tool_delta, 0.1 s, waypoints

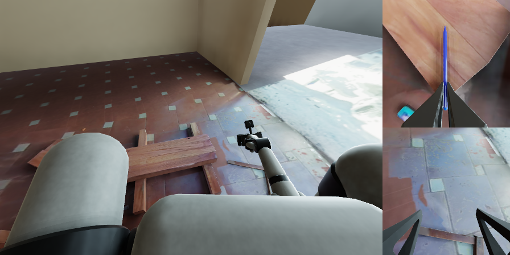R 351 620 514, 15 67 73, 98 -22 0, 89. L -526 777 274, -35 81 47, 84 4 54, 6. Base. Camera 849, 1 72 69, 100 -1 0

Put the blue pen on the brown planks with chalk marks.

R500500500500500500500 L500500500499501500520
